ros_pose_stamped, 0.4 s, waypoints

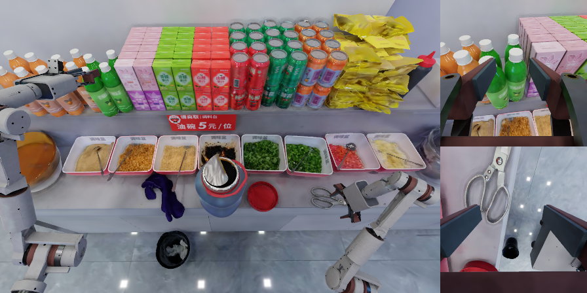R 631 -501 78, 7 0 -100, -98 -21 -7, 78. L 920 373 494, 91 -8 -42, -9 -100 0, 46. Base. Camera 396 -39 882, 54 1 -84, 0 -100 -1
right_pose: {position: {x: 0.6308, y: -0.5006, z: 0.0785}, orientation: {x: -0.776, y: 0.630, z: -0.028, w: 0.022}}
right_gripper: {position: 0.0782}
left_pose: {position: {x: 0.9201, y: 0.3727, z: 0.4938}, orientation: {x: 0.840, y: -0.039, z: 0.540, w: 0.023}}
left_gripper: {position: 0.0456}
base: {forward: 0.0000, left: 0.0000, turn_left: 0.000}

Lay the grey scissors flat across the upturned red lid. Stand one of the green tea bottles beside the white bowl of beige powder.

right_pose: {position: {x: 0.6334, y: -0.5015, z: 0.0680}, orientation: {x: -0.776, y: 0.630, z: -0.028, w: 0.022}}
right_gripper: {position: 0.0370}
left_pose: {position: {x: 0.9265, y: 0.3724, z: 0.4908}, orientation: {x: 0.840, y: -0.039, z: 0.541, w: 0.023}}
left_gripper: {position: 0.0463}
base: {forward: -0.0001, left: 0.0001, turn_left: 0.000}
